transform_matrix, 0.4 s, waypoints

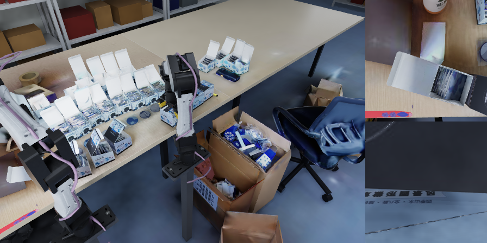R 243 -343 57, 0 3 -100, -99 -12 0, 84. L 274 272 305, 48 0 -88, 1 -100 0, 94. Camera -511 230 836, 57 -49 -66, -65 -76 -1
right matrix: 0.124 -0.992 -0.004 0.243 -0.992 -0.124 0.031 -0.343 -0.032 0.000 -0.999 0.057; gripper: 0.084
left matrix: 0.877 0.008 0.480 0.274 0.006 -1.000 0.005 0.272 0.481 -0.001 -0.877 0.305; gripper: 0.094

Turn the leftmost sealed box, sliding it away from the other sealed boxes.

right matrix: 0.453 -0.891 -0.009 0.248 -0.891 -0.453 0.004 -0.313 -0.008 0.007 -1.000 0.082; gripper: 0.081
